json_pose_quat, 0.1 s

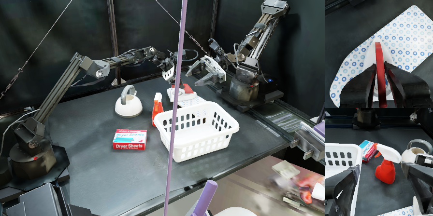R -5 -160 202, 10 97 -22, 99 -8 10, 61. L 122 -198 99, -33 -60 -73, -88 47 0, 10. Camera -778 414 699, 73 -41 -55, -49 -87 0
{"right": {"position": [-0.005, -0.160, 0.202], "rotation": [0.396, -0.553, -0.550, -0.485], "gripper": 0.061}, "left": {"position": [0.122, -0.198, 0.099], "rotation": [0.317, 0.478, -0.797, 0.187], "gripper": 0.010}}

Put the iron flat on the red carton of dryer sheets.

{"right": {"rotation": [0.395, -0.554, -0.550, -0.485]}, "left": {"position": [0.122, -0.198, 0.122], "rotation": [0.317, 0.477, -0.797, 0.189], "gripper": 0.000}}
